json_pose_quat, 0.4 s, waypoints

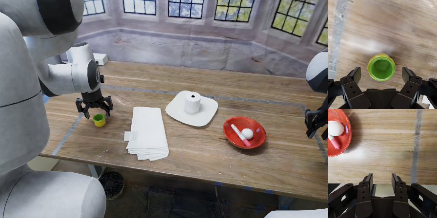R 399 -400 190, 0 1 -100, 0 -100 -1, 36. L 494 393 53, -1 0 -100, 26 -96 0, 75. Camera -120 -2 703, 73 13 -67, 17 -99 0
{"right": {"position": [0.399, -0.400, 0.190], "rotation": [0.003, -1.000, -0.001, -0.002], "gripper": 0.036}, "left": {"position": [0.494, 0.393, 0.053], "rotation": [0.002, 0.991, 0.133, -0.003], "gripper": 0.075}}

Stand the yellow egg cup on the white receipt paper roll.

{"right": {"position": [0.400, -0.399, 0.189], "rotation": [0.002, -1.000, 0.002, 0.000]}, "left": {"position": [0.498, 0.395, 0.033], "rotation": [-0.001, 0.992, 0.130, 0.000]}}
